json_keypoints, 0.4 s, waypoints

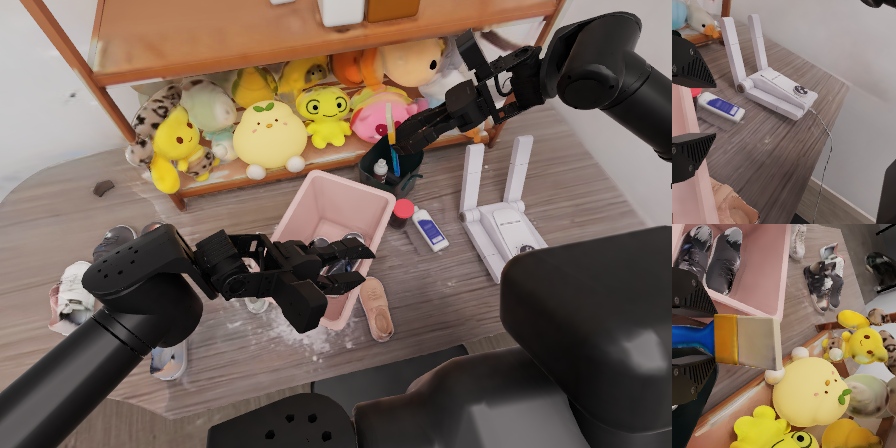R 510 -23 264, 13 75 -65, 94 -31 -17, 37. L 253 118 250, 14 -80 -58, -54 43 -72, 44. Camera 70 200 781, 46 -9 -88, -19 -98 0
{"right": {"points": [494.9, -112.9, 342.1, 483.2, -14.1, 269.2, 536.7, -31.5, 259.4]}, "left": {"points": [236.0, 213.9, 319.8, 235.9, 131.6, 226.8, 270.7, 104.2, 273.1]}}

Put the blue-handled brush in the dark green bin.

{"right": {"points": [544.1, -96.3, 336.7, 544.9, 1.5, 266.4, 564.8, -0.7, 266.5]}, "left": {"points": [236.6, 213.9, 319.9, 235.6, 131.6, 226.7, 271.2, 103.9, 273.6]}}
